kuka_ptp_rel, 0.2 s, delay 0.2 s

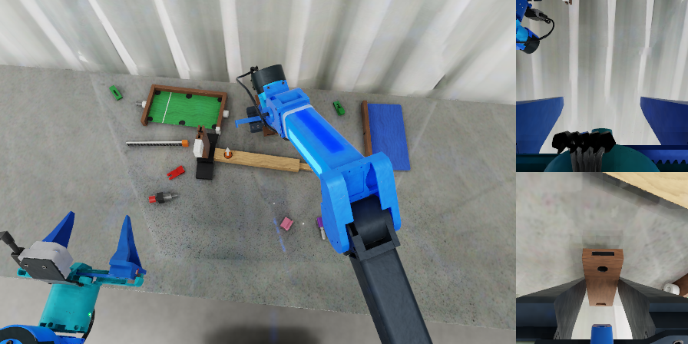R joints 25 162 133 -31 3 8, 584 -9 28, 46 13 -88, -25 97 1, 36. L joints 1 4 1 -2 4 -2, 246 236 276, 99 -5 -9, 4 100 -5, 84. Camera 138 -2 750, 38 2 -92, 4 -100 0

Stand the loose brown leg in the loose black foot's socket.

R: PTP_REL {A1 -3.71, A2 -2.27, A3 -0.43, A4 -6.69, A5 -7.82, A6 9.10}
R: GRIP(25.0)
